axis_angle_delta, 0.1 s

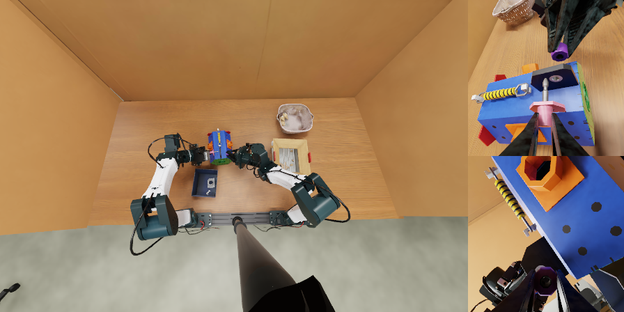R 313 54 136, 39 86 -33, -56 -6 -83, 19. L 315 150 153, 33 -79 -51, -89 -9 -44, 12. Camera 19 35 896, 35 -1 -94, -2 -100 0

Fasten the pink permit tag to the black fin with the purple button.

right position: 0.3 0.2 0.4; rotation: 0.20 -0.22 -0.95 0.8; gripper: 0.0
left position: -0.6 0.1 -1.1; rotation: 0.22 0.91 0.36 2.5; gripper: 0.0
